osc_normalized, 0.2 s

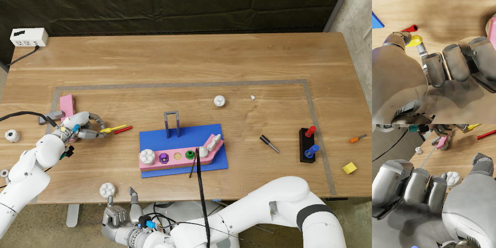R 308 192 114, 97 23 -3, 23 -92 32, 58, tips -70 -130 229, -67 -200 230, -31 -146 129, -10 -149 126, 9 -156 117. L 547 263 59, -7 -52 -85, 90 34 -29, 12, tips -46 154 214, -47 177 217, -20 149 122, 1 151 118, 20 157 110. Camera 107 0 1036, 42 -2 -91, -6 -100 0

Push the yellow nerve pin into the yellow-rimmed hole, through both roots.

[-0.038, 0.101, 0.023, -0.124, -0.006, 0.167, -0.28, 0.000, 0.000, 0.000, 0.000, 0.000, 0.000, 0.000, 0.000, 0.000, 0.000, 0.000, 0.000, 0.000, 0.000, 0.000, -0.328, 0.023, -0.049, -0.059, 0.139, -0.140, 1.00, 0.000, 0.000, 0.000, 0.000, 0.000, 0.000, 0.000, 0.000, 0.000, 0.000, 0.000, 0.000, 0.000, 0.000, 0.000]
